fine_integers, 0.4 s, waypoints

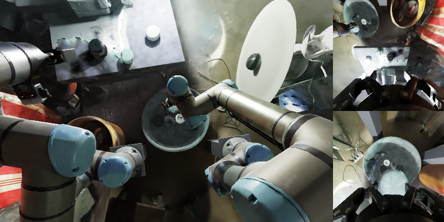R 281 13 464, -2 0 -100, -46 89 1, 81. L 368 360 902, 49 3 -87, -5 100 0, 87. Camera 132 69 1369, 12 -1 -99, -8 -100 0
28130,1339,46393,7385,-30295,-73,8077,36812,35962,90156,-700,26287,237,8743

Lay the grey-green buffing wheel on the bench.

32139,4209,56866,6695,-30639,35,4027,36813,35961,90157,-700,26287,236,8751
